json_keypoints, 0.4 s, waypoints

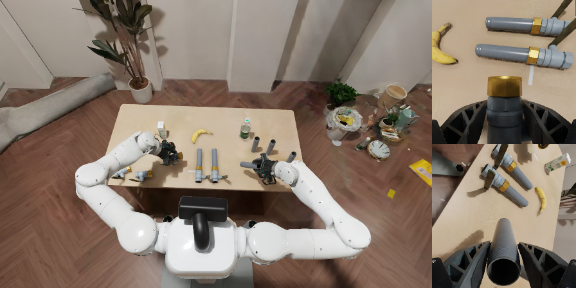R 422 -226 182, 43 53 -73, 68 34 65, 33. L 490 202 99, 18 -51 -84, -97 -25 -6, 40. Camera -153 -35 1273, 54 1 -84, 6 -100 2
{"right": {"points": [369.6, -289.9, 270.0, 403.6, -235.4, 165.2, 439.5, -217.5, 199.5]}, "left": {"points": [467.8, 263.2, 200.0, 460.6, 194.3, 97.5, 518.6, 209.4, 100.8]}}

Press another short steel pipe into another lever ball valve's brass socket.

{"right": {"points": [359.6, -221.5, 265.4, 403.9, -134.9, 192.6, 416.2, -121.8, 225.3]}, "left": {"points": [468.5, 218.2, 229.3, 456.0, 146.1, 131.8, 497.7, 143.8, 137.3]}}
